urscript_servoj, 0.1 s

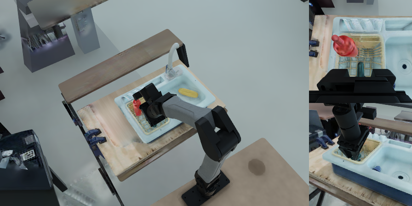R joints 4 91 59 -31 2 3, 337 23 59, 46 0 -89, 1 -100 0, 18. Camera -133 337 1026, 47 -32 -82, -56 -83 0
servoj([0.0764, 1.5896, 1.0340, -0.5367, 0.0315, 0.0553])
rq_move(192)

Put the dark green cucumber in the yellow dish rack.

servoj([0.0764, 1.5896, 1.0340, -0.5367, 0.0329, 0.0553])
rq_move(123)
